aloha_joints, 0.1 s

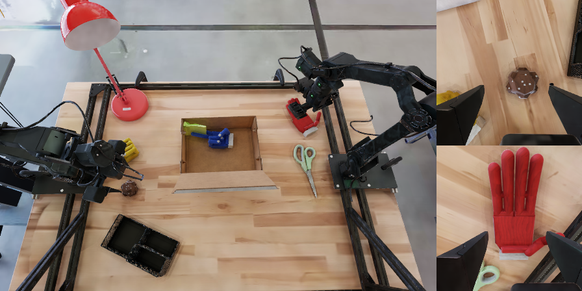R joints -59 89 53 -55 -1 4, 209 -333 61, -2 -1 -100, 45 -89 -1, 67. L joints -8 40 26 -52 2 6, -29 295 81, -9 -39 -92, -97 25 -1, 73. Camera -253 8 834, 40 -2 -92, -2 -100 1
[-0.145, 0.700, 0.459, -0.915, 0.033, 0.108, 0.91, -1.038, 1.548, 0.931, -0.966, -0.010, 0.071, 0.84]

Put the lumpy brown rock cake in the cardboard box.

[-0.214, 0.714, 0.455, -0.920, 0.002, 0.047, 0.92, -1.038, 1.548, 0.931, -0.966, -0.010, 0.071, 0.85]
